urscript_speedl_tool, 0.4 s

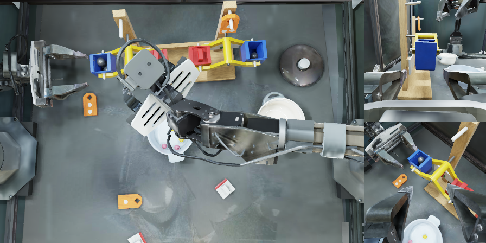R -95 629 156, -61 60 51, 65 2 76, 51. L -239 743 204, 99 -5 9, 9 -3 -100, 59. Camera 857, -1 99 12, 100 1 0

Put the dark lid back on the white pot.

speedl(in_tool([-0.077, 0.057, -0.095, -0.03, -0.13, -0.02]), a=5) # right
rq_move(30) # right
speedl(in_tool([0.000, 0.000, 0.000, 0.00, 0.00, 0.00]), a=5) # left
rq_move(1) # left
